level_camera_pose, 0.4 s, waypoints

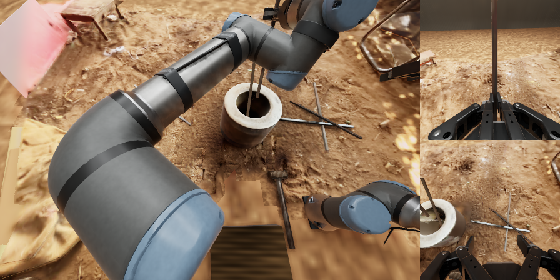R 565 321 350, -4 87 49, 100 2 4, 87. L 219 267 567, -3 48 88, 100 1 3, 10. Camera 749, 1 91 40, 100 -1 0
R641580338496587549600502504087 L555567392497548588600501503010

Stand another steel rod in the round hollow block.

L557602387503554584600500496000
